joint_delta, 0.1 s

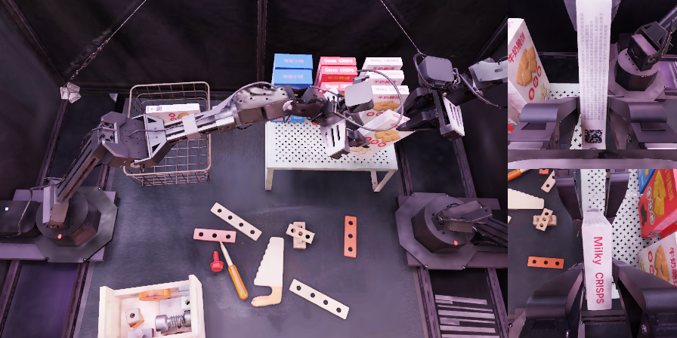R joints -71 -41 27 37 89 -68, 135 -289 325, 1 64 -77, 100 0 1, 20. L joints 14 41 -49 -18 42 19, 134 -232 265, 2 -86 -52, -100 -2 0, 22. Camera -293 8 957, 44 0 -90, 2 -100 1

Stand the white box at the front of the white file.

R500500500500500500480 L500500500500500500511
